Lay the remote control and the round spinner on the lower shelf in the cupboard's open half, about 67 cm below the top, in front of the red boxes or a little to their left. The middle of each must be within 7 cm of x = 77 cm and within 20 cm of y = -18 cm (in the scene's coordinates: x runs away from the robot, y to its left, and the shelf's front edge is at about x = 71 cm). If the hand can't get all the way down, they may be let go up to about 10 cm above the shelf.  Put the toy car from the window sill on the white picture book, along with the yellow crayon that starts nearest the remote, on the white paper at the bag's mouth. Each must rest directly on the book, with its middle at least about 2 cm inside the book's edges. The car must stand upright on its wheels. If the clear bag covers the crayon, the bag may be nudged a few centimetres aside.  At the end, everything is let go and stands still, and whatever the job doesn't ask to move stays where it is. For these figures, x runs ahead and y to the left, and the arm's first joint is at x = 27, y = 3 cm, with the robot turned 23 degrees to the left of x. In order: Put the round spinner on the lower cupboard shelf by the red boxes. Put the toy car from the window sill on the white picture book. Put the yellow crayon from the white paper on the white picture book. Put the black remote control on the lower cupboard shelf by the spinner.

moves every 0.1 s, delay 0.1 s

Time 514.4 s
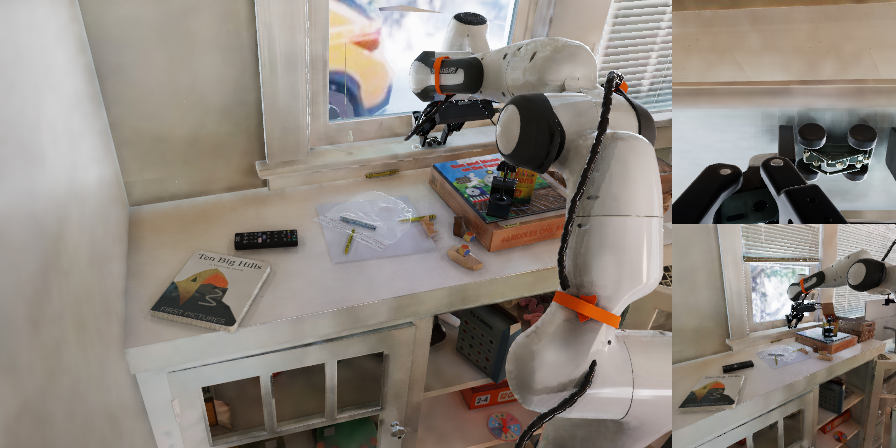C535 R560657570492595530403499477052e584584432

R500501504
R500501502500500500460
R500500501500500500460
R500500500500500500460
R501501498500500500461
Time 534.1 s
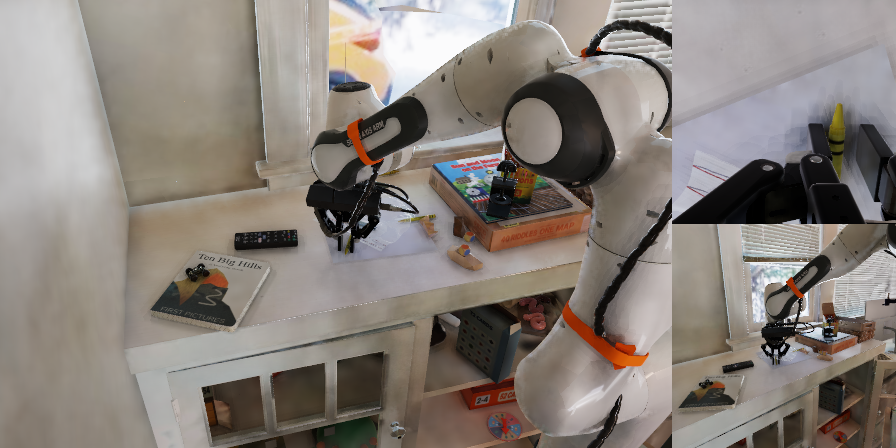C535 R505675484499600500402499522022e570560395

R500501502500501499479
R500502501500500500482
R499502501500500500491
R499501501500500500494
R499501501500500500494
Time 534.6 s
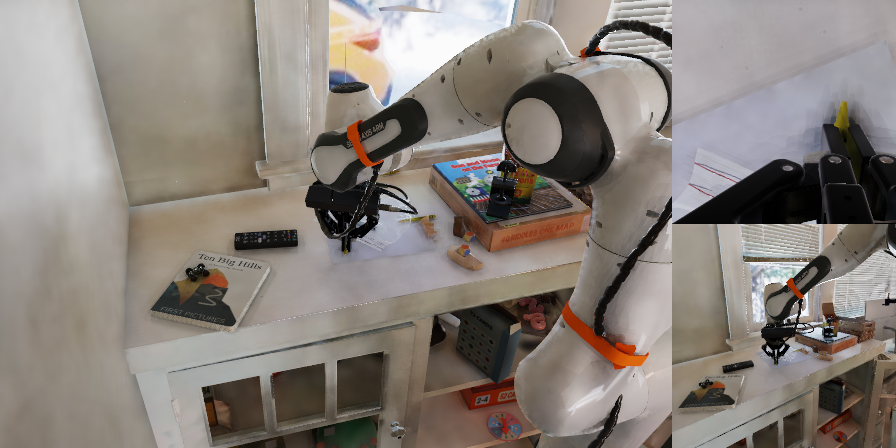C535 R505676484500600501403499522007e570560395

R499501501500500500494
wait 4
R495501495
R491500489
R486499484
R483499479
R489481483
R496463488
R485450483
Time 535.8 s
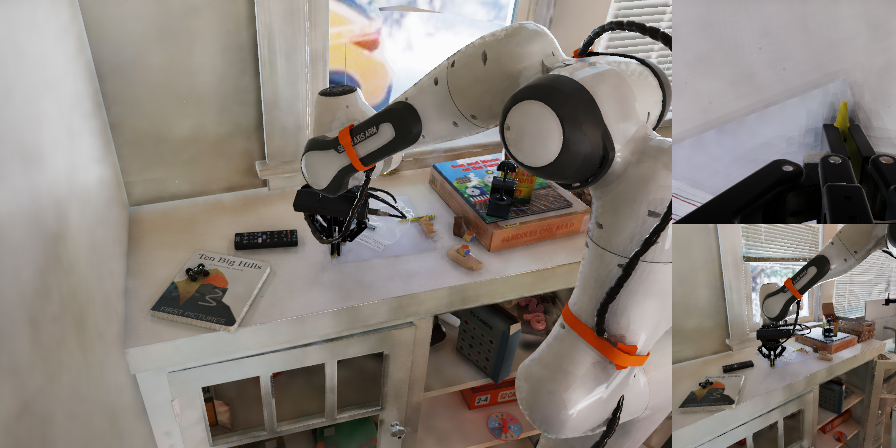C535 R499675481499600502402499522007e569560394

R472439474
R474450473
R484465477
R499480485
R507489491
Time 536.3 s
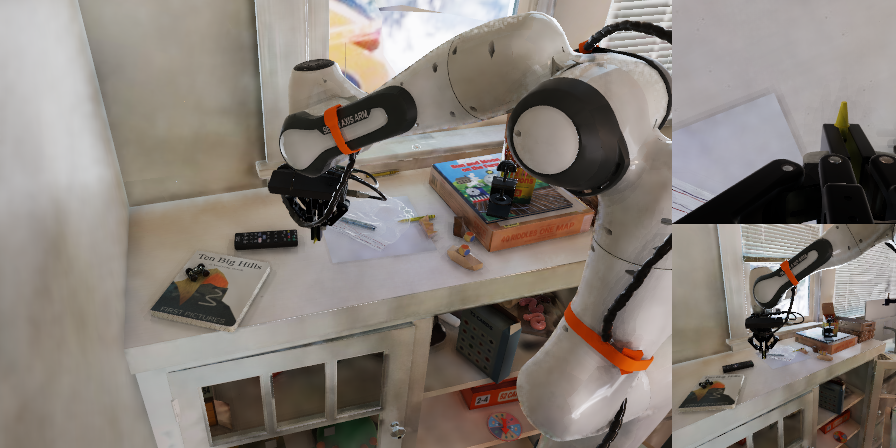C535 R490662476499600503402498521007e569558390

R509490493497501500494
R507490494
R505490495
R503493497
R501497498
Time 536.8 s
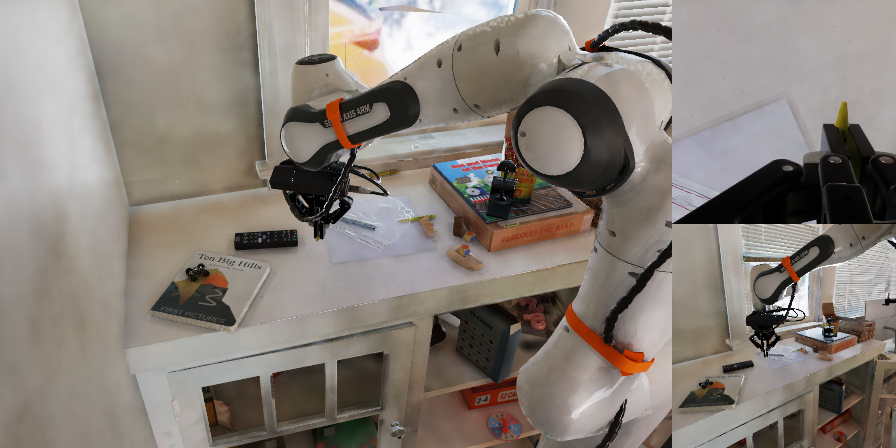C535 R492660474500600501403499524007e570558389

hold
R501503500
R501504500
R500503500
R500503500
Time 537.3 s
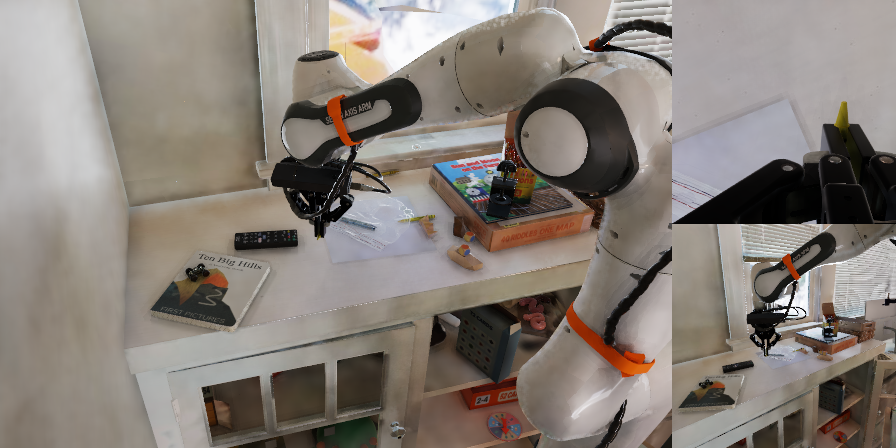C535 R492659474499600500403499522007e570558388

R499502500
R499501501
R498501501
R498500501
R498500501
R487501495
R476501488
R463501480
R455501476
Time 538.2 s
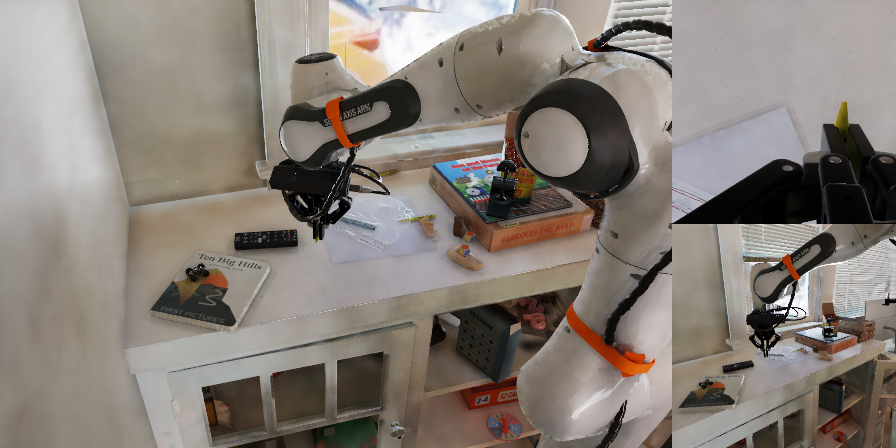C535 R490659472499600500402499521007e570558388

R450501475
R461501484
R462501487501503499494
R462501487501503498494
R457501484502503498494
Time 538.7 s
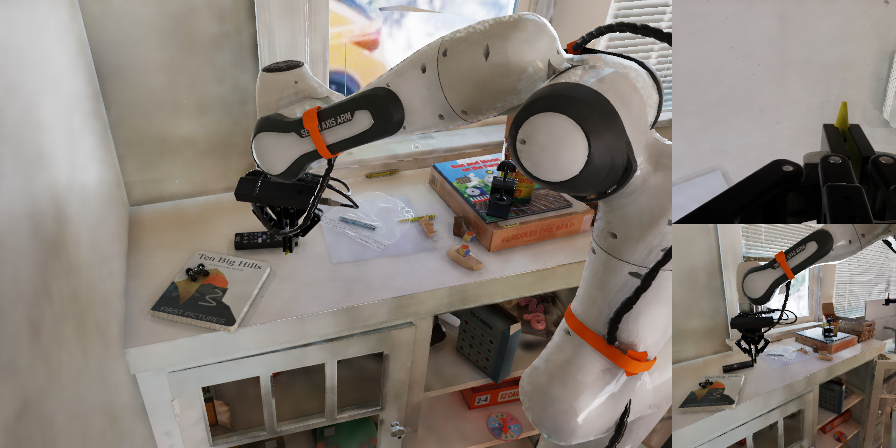C535 R475659461497600499402498520007e566559389

R464501487501503498494
R464501486501503497494
R463501486501503497494
R459500483501502497494
R466500486501502497494
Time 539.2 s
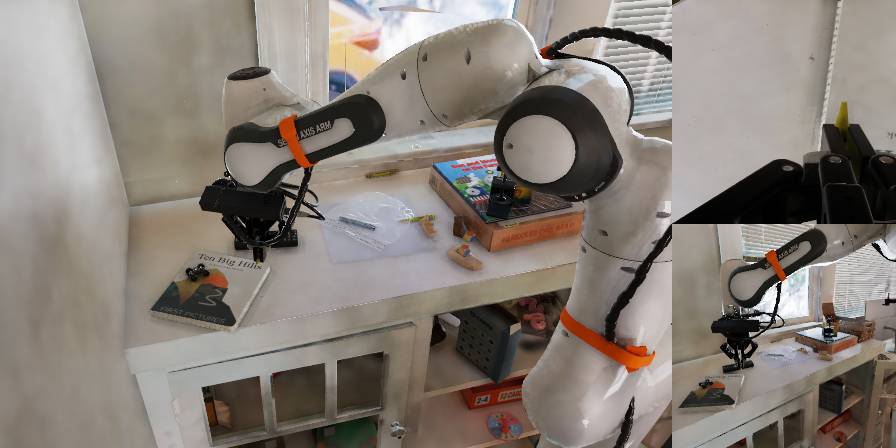C535 R463660455497600500402497520007e562561391

R465503485501502497494
R464506485501503497494
R461507484501503497494
R466507486501503496494
R474513491501503496494
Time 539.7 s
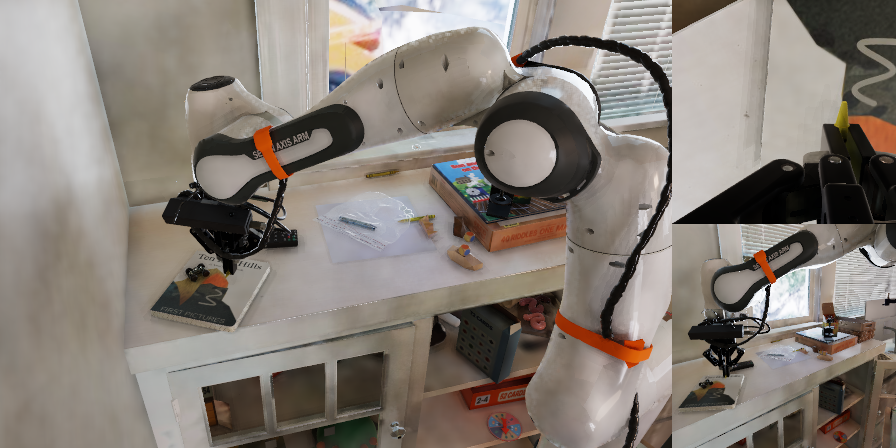C535 R450661447497600499402497520007e556564394

R482518496502503497494
R487520500502503497494
R488519501502503498494
R487516501502503499494
R488513502503503499494
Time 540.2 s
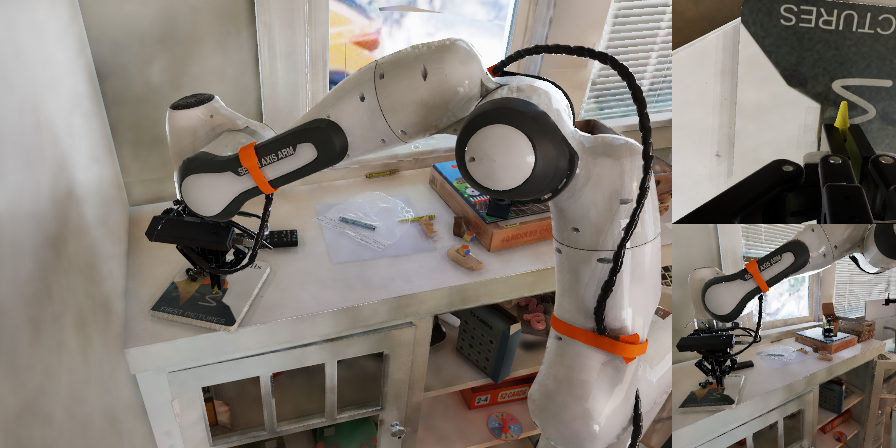C535 R446667444499600498402499520007e552567397

R488511502503502499494
R489510502503502499494
R489509502503502500494
R489510502503503500494
R490507503503503499494
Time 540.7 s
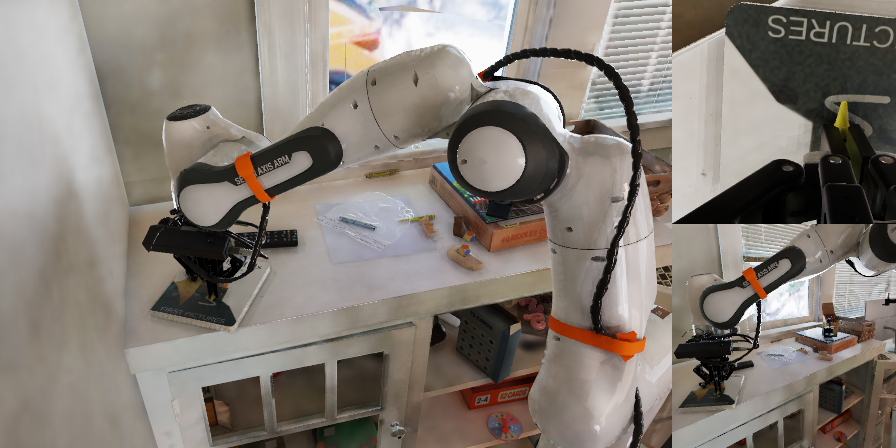C535 R444671443499600498402499520007e550568398

R492505503503503499494
R492503503503503499494
R493503503503502499494
R493503503503502499494
R493503503503502499494
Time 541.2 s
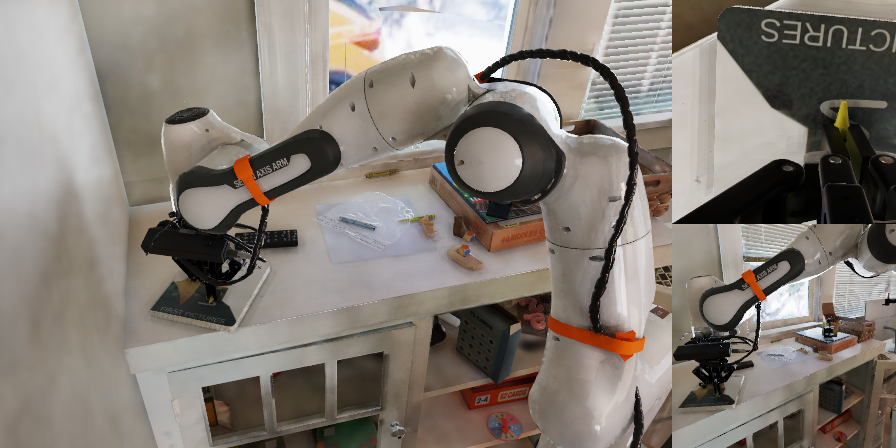C535 R444672443499600498402499521007e549569399

R494502503503502499494
R496501502
R498501502
hold
hold
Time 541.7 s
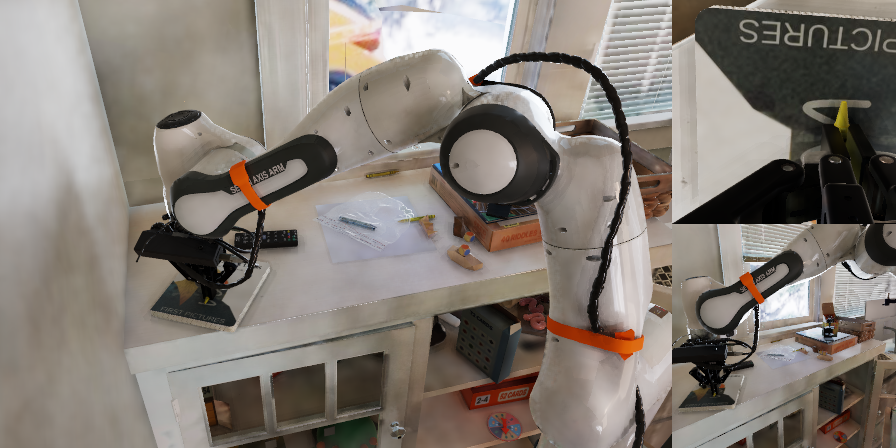C535 R442672444499600501402499522007e548570399

R502501500
R502501500
R502501500
R502501500
R502501500
R502501500
R502501500
R502501500499500500514
R502501500499500500514
R502501500499500500513
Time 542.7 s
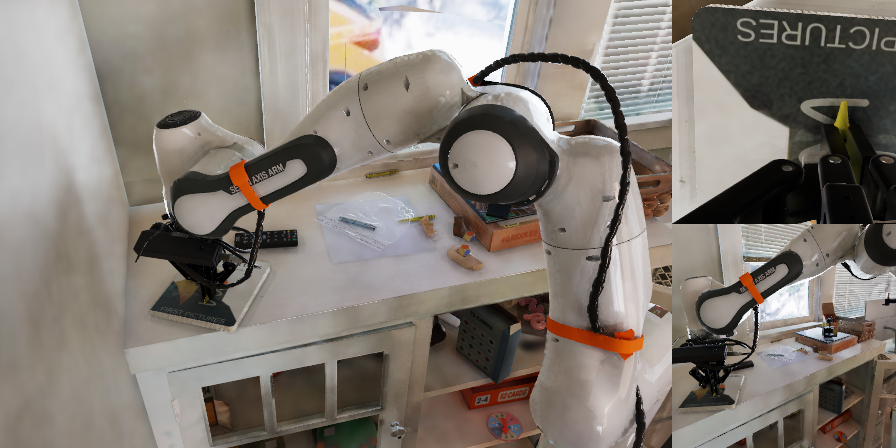C535 R441672444499600501403499522016e548570399

R502501499
R502501498
R502501498
R502501498
R502501498
R502501498
R502501498
R502501498
R502488498
R502474498
R505460504502493501500
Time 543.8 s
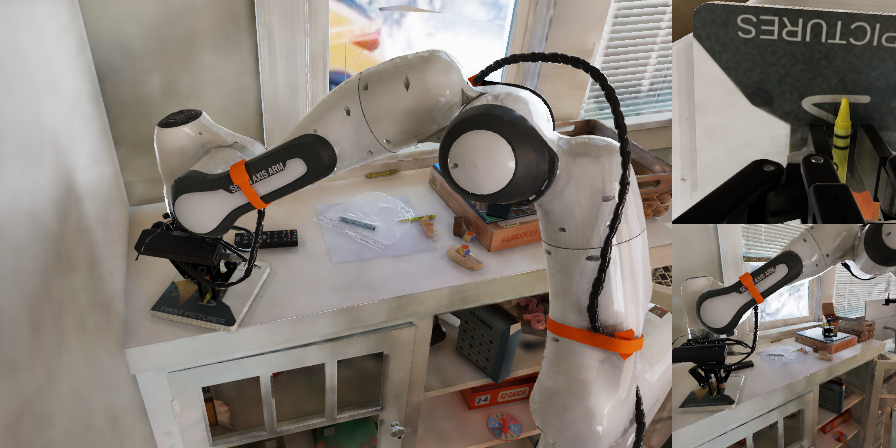C535 R442672444500600500403500523021e549570399

R506446510505487504500
R508449516507480507506
R511458518508477508506
R514472519509475509507
R514483519510474510500
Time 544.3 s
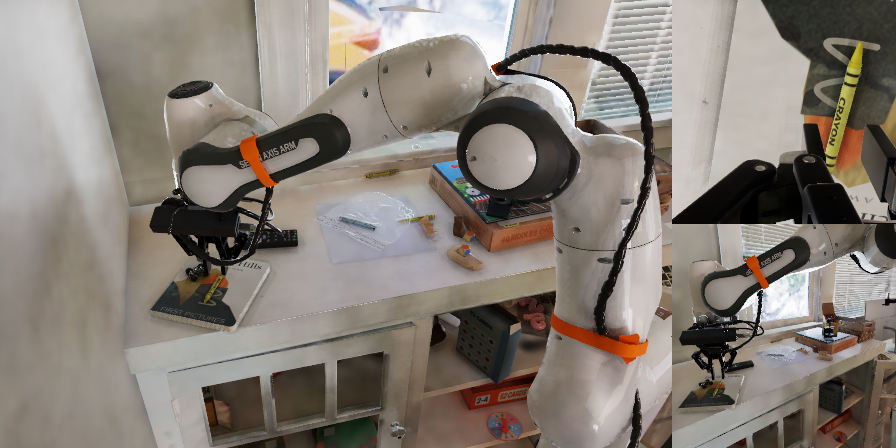C535 R446660451496600505400496502027e554566396

R514488519510473510505
R514489519510473510500
R514487519511473511506
R513485519511473511500
R514485519512473511507
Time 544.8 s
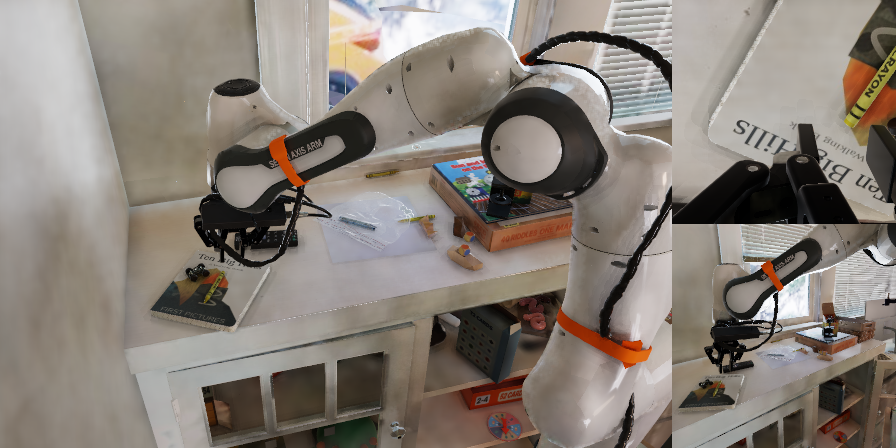C535 R451661459484598509405488472034e560562394

R514484519512474510500
R514484519512474510505
R513484519512474510500
R512484520513473510505
R512484521513473510500
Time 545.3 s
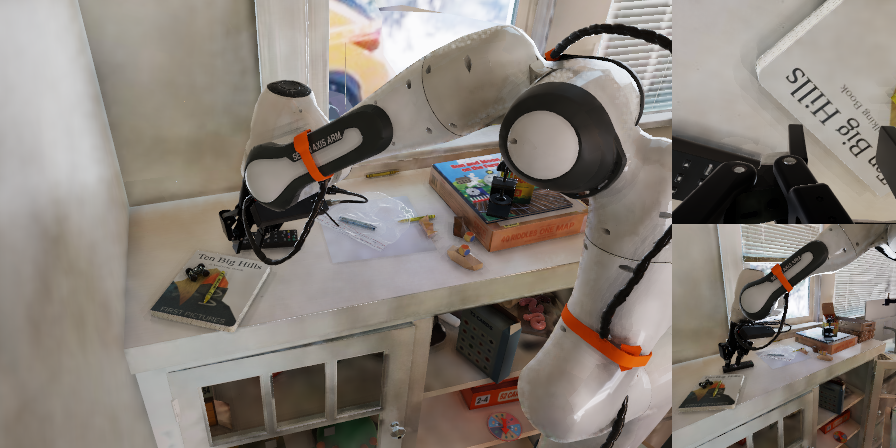C535 R458661467469595510423481439043e565560391

R512484521513473510505
R512484522513474510500
R512484523514474510505
R512484524514474509500
R511484524515474509506
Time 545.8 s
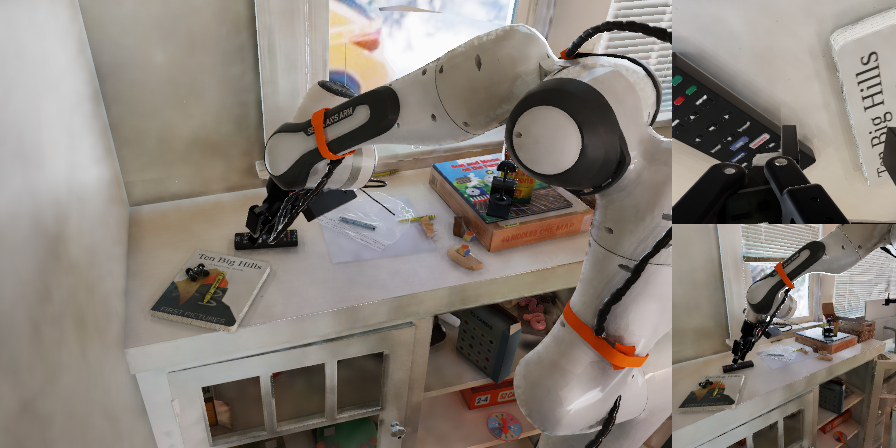C535 R463661474457590507446480418050e568559392

R511484524514474509500
R510485524513474509507
R510486524513474509500
R507486524512475508505
R503486523510477508500
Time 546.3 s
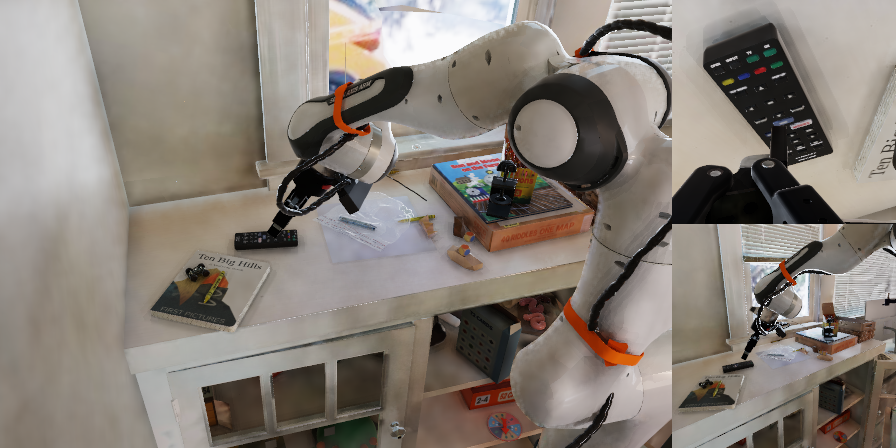C535 R471661483446584502480489403058e570559394

R499487521509481507500
R495487517507487506500
R494487515506489505500
R494487513506490505500
R495486514506489505500
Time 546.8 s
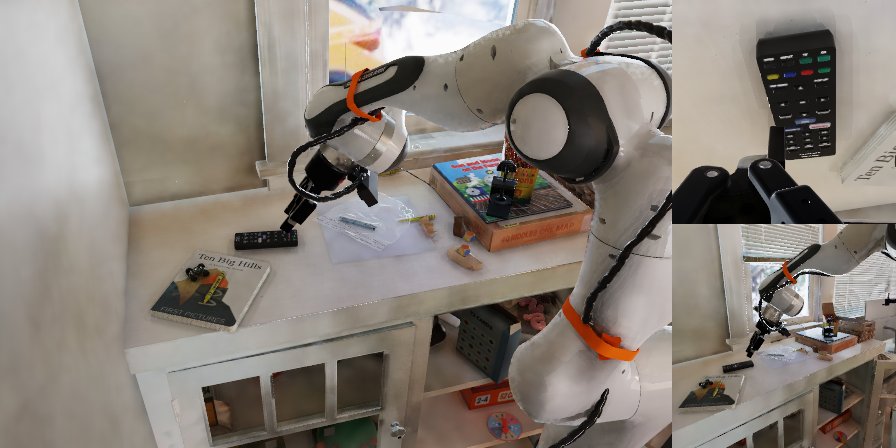C535 R474661486442582497496494400060e572560398

R497486515506489505500
R497487516505490505500
R496487516505491505500
R494488513504494504500
R493488511504496504500
